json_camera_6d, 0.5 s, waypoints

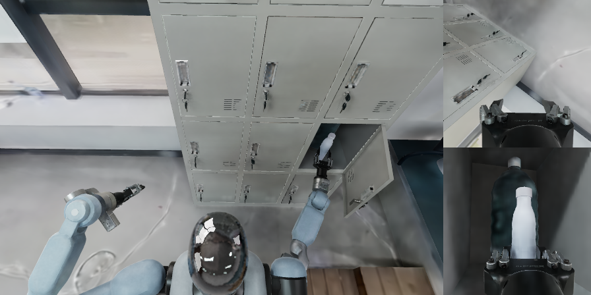R 557 6 1386, 26 -87 41, 97 22 -14, 47. L -345 182 1039, 21 -1 98, -81 56 18, 78. Camera 1778, 0 -56 -83
{"right": {"position": [0.557, 0.006, 1.386], "rotation": [-0.027, -0.432, -0.901, 0.966, 0.222, -0.136], "gripper": 0.047}, "left": {"position": [-0.345, 0.182, 1.039], "rotation": [0.550, 0.828, -0.106, -0.808, 0.560, 0.183], "gripper": 0.078}}

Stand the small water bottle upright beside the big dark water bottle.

{"right": {"position": [0.558, 0.013, 1.395], "rotation": [-0.035, -0.441, -0.897, 0.966, 0.216, -0.144], "gripper": 0.003}, "left": {"position": [-0.344, 0.182, 1.039], "rotation": [0.550, 0.828, -0.106, -0.808, 0.560, 0.183], "gripper": 0.078}}
